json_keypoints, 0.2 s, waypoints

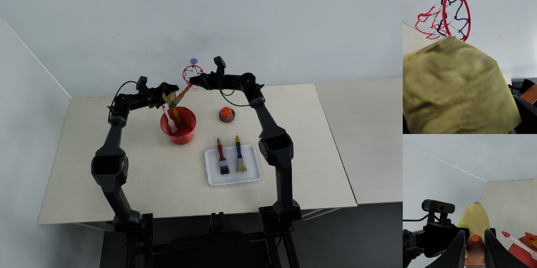R 519 25 340, 33 91 -25, 36 -36 -86, 17. L 504 128 283, 50 -76 -42, -5 -51 86, 85. Camera -118 12 1071, 47 -1 -88, -5 -100 -2
{"right": {"points": [479.6, -84.8, 369.8, 512.6, 31.1, 355.8, 525.7, 17.9, 324.4]}, "left": {"points": [443.9, 219.1, 333.1, 501.3, 101.4, 328.4, 506.9, 154.7, 237.9]}}

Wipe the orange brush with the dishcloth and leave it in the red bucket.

{"right": {"points": [479.3, -86.0, 371.4, 516.4, 27.2, 352.3, 525.2, 18.2, 331.4]}, "left": {"points": [431.9, 265.1, 322.6, 486.8, 149.7, 311.9, 492.5, 195.0, 233.9]}}
